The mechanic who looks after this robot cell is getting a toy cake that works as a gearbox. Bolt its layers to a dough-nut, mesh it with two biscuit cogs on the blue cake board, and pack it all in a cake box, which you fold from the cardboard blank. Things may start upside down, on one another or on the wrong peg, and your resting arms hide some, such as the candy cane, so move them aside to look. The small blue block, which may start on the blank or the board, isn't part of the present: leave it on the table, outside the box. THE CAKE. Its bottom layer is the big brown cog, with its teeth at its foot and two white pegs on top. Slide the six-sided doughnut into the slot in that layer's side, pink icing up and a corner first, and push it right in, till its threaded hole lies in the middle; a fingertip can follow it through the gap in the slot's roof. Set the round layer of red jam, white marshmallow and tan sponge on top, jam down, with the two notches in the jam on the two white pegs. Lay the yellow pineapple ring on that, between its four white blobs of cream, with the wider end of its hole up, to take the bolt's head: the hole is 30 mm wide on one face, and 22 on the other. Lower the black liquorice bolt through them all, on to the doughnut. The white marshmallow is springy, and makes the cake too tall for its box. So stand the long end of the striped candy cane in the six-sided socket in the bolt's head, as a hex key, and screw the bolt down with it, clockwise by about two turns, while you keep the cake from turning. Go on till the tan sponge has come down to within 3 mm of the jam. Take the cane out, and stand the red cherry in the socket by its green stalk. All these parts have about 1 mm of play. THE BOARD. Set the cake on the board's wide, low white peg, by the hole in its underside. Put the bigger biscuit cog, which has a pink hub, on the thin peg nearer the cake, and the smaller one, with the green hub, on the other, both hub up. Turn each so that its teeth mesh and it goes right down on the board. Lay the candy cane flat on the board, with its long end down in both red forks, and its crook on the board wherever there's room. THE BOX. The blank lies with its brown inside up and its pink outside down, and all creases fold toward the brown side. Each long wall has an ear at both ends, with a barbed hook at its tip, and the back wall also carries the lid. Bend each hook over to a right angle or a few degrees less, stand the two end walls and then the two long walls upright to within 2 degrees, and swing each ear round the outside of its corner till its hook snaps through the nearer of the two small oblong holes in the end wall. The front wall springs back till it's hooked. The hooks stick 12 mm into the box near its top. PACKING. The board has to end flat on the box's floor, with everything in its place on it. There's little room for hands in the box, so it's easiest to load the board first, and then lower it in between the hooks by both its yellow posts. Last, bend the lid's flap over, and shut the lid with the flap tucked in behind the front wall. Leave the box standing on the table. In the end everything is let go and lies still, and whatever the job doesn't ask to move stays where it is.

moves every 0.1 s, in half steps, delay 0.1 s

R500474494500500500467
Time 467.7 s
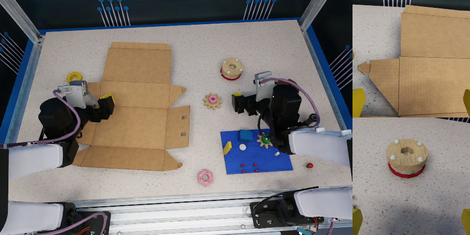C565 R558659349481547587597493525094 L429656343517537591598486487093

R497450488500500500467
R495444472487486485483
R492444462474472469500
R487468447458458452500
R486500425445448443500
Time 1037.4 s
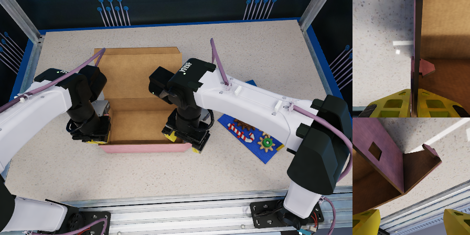C565 R502649297494597475587493452060 L439657302501599484600500502005

R498494532522514507500 L500506492
R496488532522510507500 L500508492
R496480532520508509500 L502508492
R496474532520506509500 L502508492
R498474530520506507500 L502508492
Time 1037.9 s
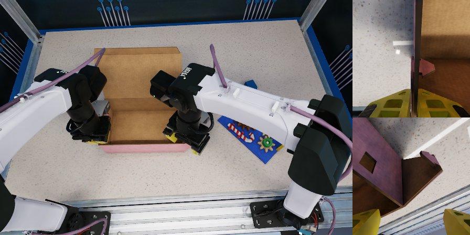C565 R502652297494597476585492447060 L439657302501599484600500502005

R500474530520506507500 L502508492
R500474530520506507500 L502506492
R500474530520506507500 L500508492
R500474530520506507500 L500508492
R498464538526508509500 L502508492
R498458544531510510500 L502506492
R498468534524510509500 L502508492
R497482526516508505500 L500508492
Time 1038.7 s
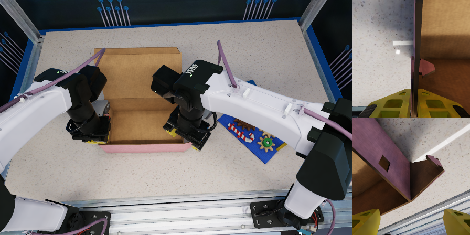C565 R502648300490598485583500445060 L439657302501599484600500502005

R499502510504502500500 L500506492
R500516496494498496500 L502506492
R500516496494498496500 L502508492
R500514496494498496500 L502508492
R500514496494498496500 L502508492
R502516498494498496500 L500506492
R502516498494498496500 L500506492
R502516498494498496500 L502508492
R500514496494498496500 L502508492
R500516496494498496500 L502508492
R500514496496498496500 L500508492
R500512496496498496500 L500506492
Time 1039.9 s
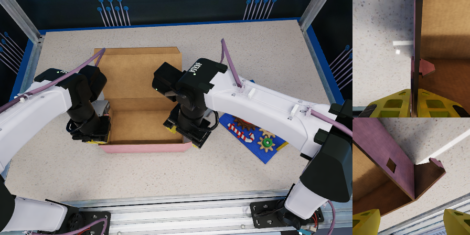C565 R502647302489599488583502444060 L439657302501599484600500502005

R500512496496498496500 L502506492
R500512496496498496500 L502506492
R500512496 L500508492
R500512496496498496500 L500508492
R500510496 L502506492
R500506496 L502506492
L500508492
L500508492
L502508492
R502504502498500500520 L502506492
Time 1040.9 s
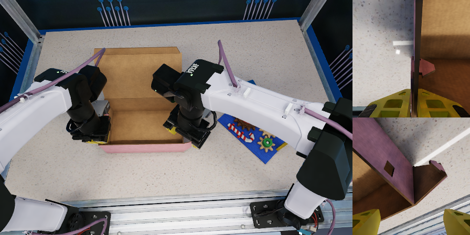C565 R502649302490599486583500444060 L439657302501599484600500502005

R504508506498500500520 L502506492
R504512508498500500511 L500508492
R507514512 L500508492
R505516516 L500506492
R503516518 L502506492
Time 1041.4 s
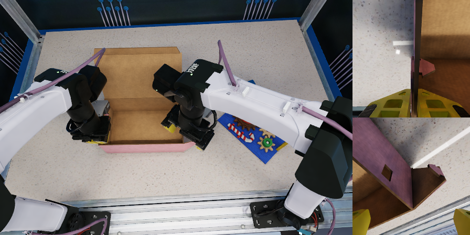C565 R502650302491599485583499445079 L439657302501599484600500502005

R501512514 L502508492
R497508510 L502508492
R495504510 L500508492
R493504510 L500506492
R493504510 L500506492
R493504510 L502508492
R493502510 L502508492
R493502510 L500508492
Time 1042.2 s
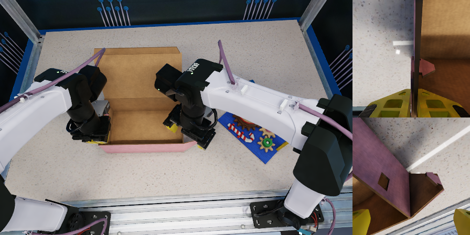C565 R504651303492598484583498445079 L439657302501599484600500502005

R494502508 L500508492
R494502508 L500508492
R496502506 L500506492
R496512506 L502506492
R496518506 L502506492
R494520508 L500508492
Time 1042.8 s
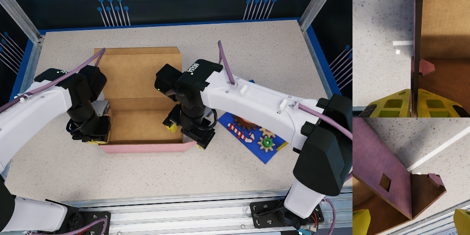C565 R504652303492598484583498445079 L439657302501599484600500502005

R493518510 L500506492
R493520510 L502508492
R494520508 L500508492
R494518508 L500508492
R493510510 L502506492
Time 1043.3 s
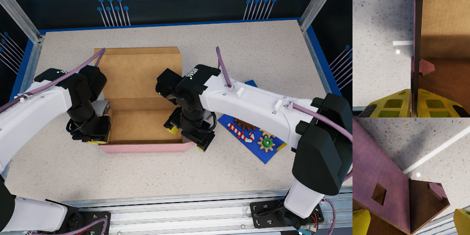C565 R504656303492598484583498445079 L439657302501599484600500502005

R493506510 L500506492
R492504508 L502508492
R494502508 L502508492
R496502506 L500506492
R496502506 L500508492
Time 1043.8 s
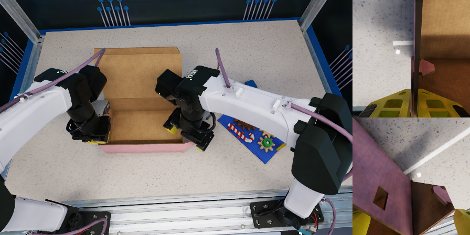C565 R503657303492598485583498445079 L439657302501599484600500502005

R496502506 L500506492
R496502506 L500508492
R496502506 L502508492
R496502506 L502508492
R496502506 L502508492
R496502506 L500506492
R496502506 L500506492
R496500504 L500508492
L502508492
L502506492
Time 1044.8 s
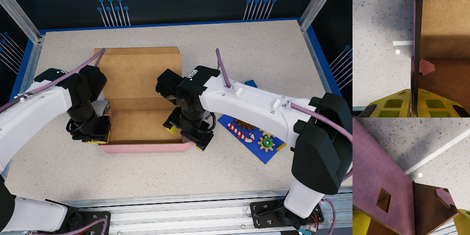C565 R503657304491598485583500444079 L439657302501599484600500502005

L500506492
L500508492
L502506492
L502508492
L500508492
R482500499500484500500 L500508492
R462498496500468500500 L500506492
R462496498502454500500 L500506492
R470488496502444502500 L502508492
R480484491502440502500 L502508492
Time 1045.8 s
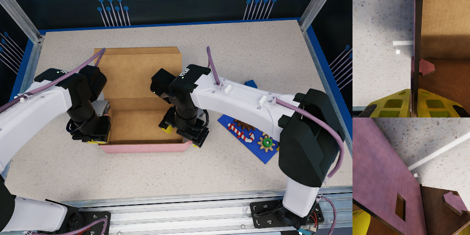C565 R500659305493598483589499454079 L439657302501599484600500503005

R486484493502438500500 L500506492
R488486495502436500500 L500506492
R488488493502434500500 L502506492
R492488492504452500500 L502508492
R494488494504468498500 L500508492
